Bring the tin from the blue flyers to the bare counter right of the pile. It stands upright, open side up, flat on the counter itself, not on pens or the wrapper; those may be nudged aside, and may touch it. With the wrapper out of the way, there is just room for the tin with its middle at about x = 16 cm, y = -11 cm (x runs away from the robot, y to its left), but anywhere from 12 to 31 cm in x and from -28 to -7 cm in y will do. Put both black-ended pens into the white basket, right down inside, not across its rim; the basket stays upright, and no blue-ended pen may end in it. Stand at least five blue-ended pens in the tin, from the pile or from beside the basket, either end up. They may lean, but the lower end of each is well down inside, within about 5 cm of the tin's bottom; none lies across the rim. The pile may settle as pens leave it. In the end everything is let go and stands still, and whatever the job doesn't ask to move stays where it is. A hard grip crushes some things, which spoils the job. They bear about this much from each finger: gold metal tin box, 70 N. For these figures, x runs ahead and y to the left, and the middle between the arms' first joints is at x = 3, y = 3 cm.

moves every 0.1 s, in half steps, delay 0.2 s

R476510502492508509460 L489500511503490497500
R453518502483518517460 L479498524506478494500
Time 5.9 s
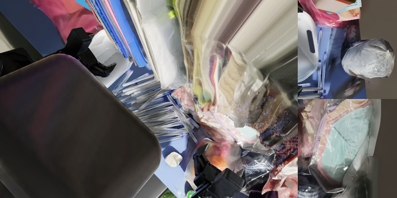C580 R554693247550554568581499441107e472638149 L468699325562560550560504420107e373637246

R441514512485522521460e489508517 L470504527507474493500e496492496
R441512514486522520460e497514520 L472504528507474493500e489494509
R442514516485518518460 L472506523507476496500
R443516514486520520460 L475502523506476494500
R451518516487522521460 L473504524506474494500e499502504
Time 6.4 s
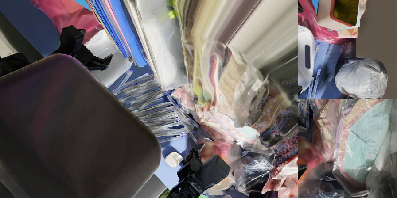C580 R542699246551571549569499428047e469640154 L463698332554553565575505434107e374636244

R453520516487524521473e520532528 L472502528507474493500e492504517
R462522516489524520489 L477502526507478493500
R465528513490522518500 L476502527507476493500
R468532510490524518500 L475500528507474493500e504514513
R469532511490526518500e530526518 L473500530507474493500e496514524
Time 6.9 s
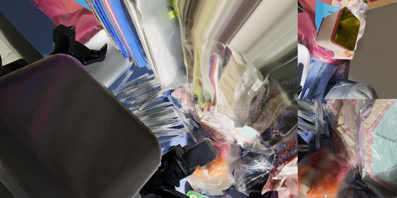C580 R529705248544585528552501415000e469646163 L456698338541545579588503453107e375637244

R484520510496514510500e531520506 L490502516504488496500
R487518510497512508500 L490504513503488497500
R483520506494516511500 L486500517504484496500e494510525
R479522510496516513500e513514516 L486500517504484496500e486508537
R492512506497510506500e527512498 L496500510503494497500
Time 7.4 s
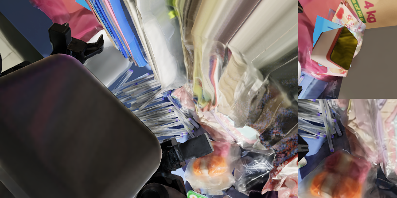C580 R522712249535593514534501406000e473651167 L450698345525539588596500472107e376639246

R494510503497506506500
R493510504497508506500 Le478496537
R493512504497510506500 Le473496547
R490510504497508506500e528510494 L504502499
R490510504497508506500e540512489
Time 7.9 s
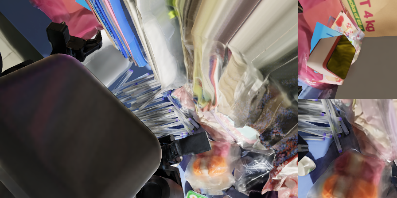C580 R520714250531595509527500404000e475653169 L449698346523538590597500475107e373640252

R494510503497504503500 Le483496531
R493508504499504504500 Le482496538
R497506503
Re520504494
Re520504491
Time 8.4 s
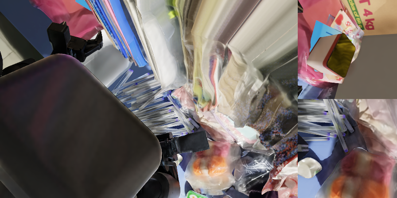C580 R517717251527596505521499402000e479654169 L450698346524538589597500474107e371639257

hold
hold
hold
hold
hold
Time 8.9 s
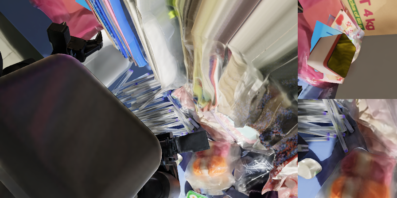C580 R518717251527596505520500402000e481655169 L449698346524538589597500475107e370639259

hold
R501528499500512508500 L503502514506514500500
R504556499497524517500 L507506527511528497500
R507562496497522514500e521514515 L502510535513532499500
R506554500499516510500e537514503 L502512535513532499500
R506534483 L502510535514534497500
R504514470 L502510535514534497500
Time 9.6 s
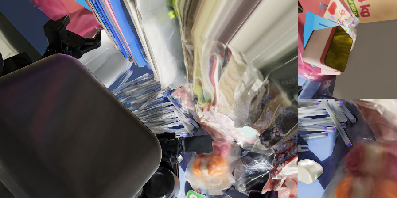C580 R518727250518598501507500400000e482656171 L451699350541531586590500457107e367638265

R503504458e528486449 L500512537513532499500
R501502453e534482443 L502510538513532499500
R500500452499492499500 L503510537514532497500
R494498455500488500500 L503510537514532497500
R491500460500478500500 L502508524508518500500
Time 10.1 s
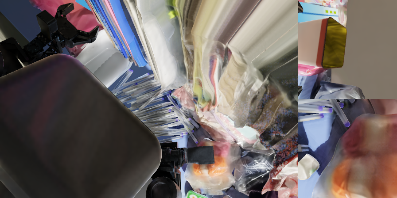C580 R519730243518598501506500400000e489655163 L453702358567520571572503431107e367639276

R491500466500468500500 L499502513
R494498466500464500500e551478457
R500498463500466500500
R505500460499470499500
R508500460499474499500
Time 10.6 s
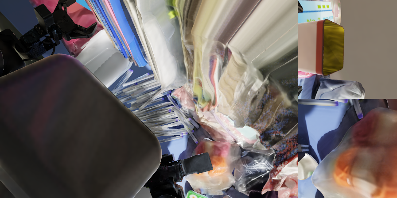C580 R518730234517598505529500404000e497650152 L453703362575516565565506424107e369641282

R503468483501484499500
R497440503503492497500
R494450511
R506462508508488489500
R517460508513480479500e504474473
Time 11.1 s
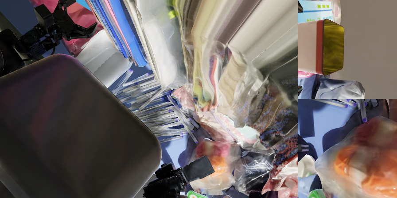C580 R519723230517598509544500410000e505644145 L453703362575516565564506424107e369641282

R516458510517476477500e508466469
R514462508517478477500
R518462504517478477500
R517462503518476479500
R527462496517476477500
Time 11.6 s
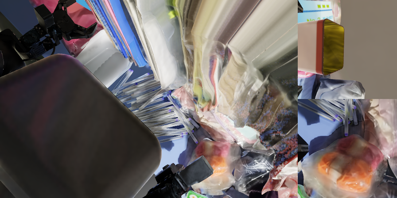C580 R525714233533591526559501419000e508638139 L453703362575516564564506424107e369641282

R531464491515476479500
R545466486515478482540
R555468479515480484540
R547476479513484487540
R545482472508486489540
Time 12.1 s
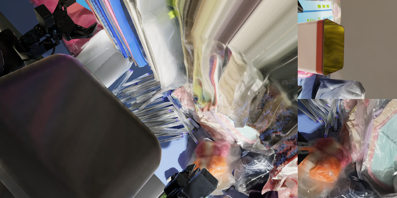C580 R537703233543575550575502434027e521622131 L453703362575516564564506424107e369641282

R552480470510486490540
R558480470510484490540
R537492474504490493539e507458490
R530494476503492494526e493472490
R530490481507494496513
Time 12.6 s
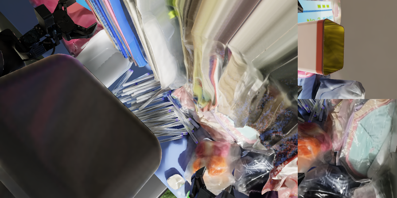C580 R549697229543565563583500443092e530607128 L453703362575516564564506424107e369641282

R532490481506494494500
R523494483504494496500
R518494487503496497500
R514496489503498497500
R513496493
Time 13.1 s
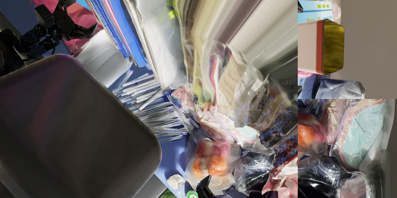C580 R555695226541560568585500448106e529603126 L453703362575516564564506424107e369641282

R511498491501498499500
R511496494
R510498493501498499500
R508496494503498497500
R506500494
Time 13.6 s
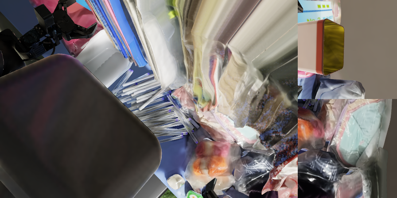C580 R559694225541558570586500450106e528601126 L453703362575516564564506424107e369641282

R501502496
hold
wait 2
L516496518500498503500
L530492535503494506500
L545482542
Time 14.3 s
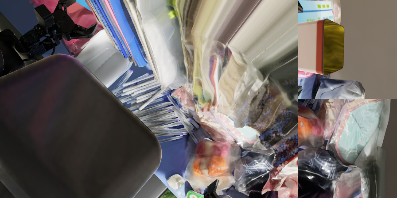C580 R560693224541557571587499450106e528601126 L453703362574517565565507424107e369641282

L544486538
L531490525
L514494511500500497473
L503498503499500499473
L499500501500500500478
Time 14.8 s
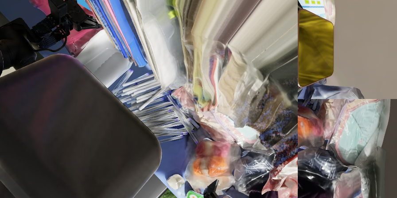C580 R560693224541557571587499450106e528601126 L461701370573517566566509425104e372643287

L500500500500500500484
L500500500500500500484
L500500500500500500484
L490466493
L482432485
L487448490
L496484493
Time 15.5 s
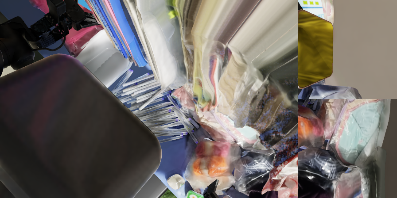C580 R560693224541557571587499450106e528601126 L460697369573517566566509425096e370642287

hold
hold
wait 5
L510498473496504501490
L520498443494510503490
L525498426493514504490
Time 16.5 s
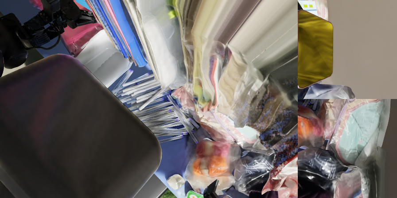C580 R560693224541557571587499450106e528601126 L459692367574518565565508425096e365636286

L517502446494510503490
L517498446494512503490
L522498435494514503490
L527498425493514504490
L517502446494510503490
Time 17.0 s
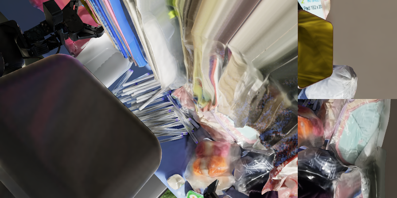C580 R560693224541557571587499450106e528601126 L464692353579522557558506418096e362632285

L518498448496512501490
L524500436494514503490
L527500425493516501490e493492487
L518500445496512501490e496496487
L518500448496512501490
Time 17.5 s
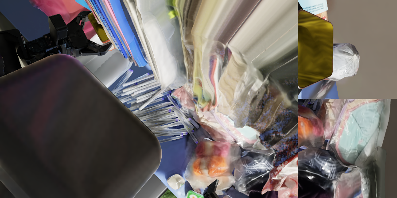C580 R560693224541557571587499450106e528601126 L470691338584527547548504412096e360629285

L525500438496516501490
L528502426494520503490
L520500446496514501490
L521500448499516501490
L527504436499522501490
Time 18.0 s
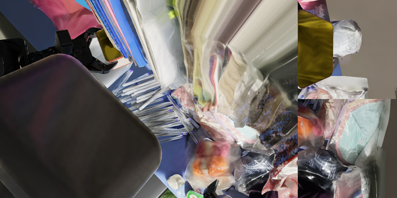C580 R560693224541557571587499450106e528601126 L475691323589530535537501407096e359628284

L532502428497524500490
L524500450497516500490
L524500450500518500490
L529502439500524500490
L535504431499526499490
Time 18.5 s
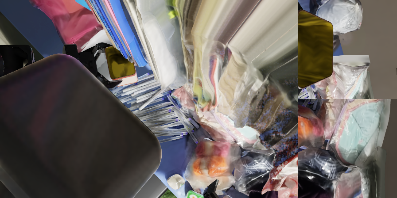C580 R560693224541557571587499450106e528601126 L481692309593531520521500402096e360628286

L522502457499516499490
L522502457500518500490
L528506440500524500490
L534502432501528499490e518526499
L534504432500528500490
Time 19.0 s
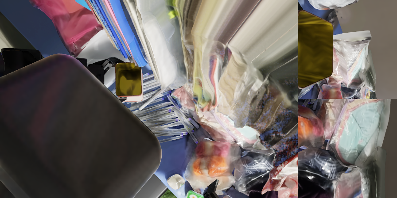C580 R560693224541557571587499450106e528601126 L488693294595532499500500400096e363632289

L535502433499526499490
L535500433500526497490
L535504433501526499490
L535506433500526500490
L535504433499526499490
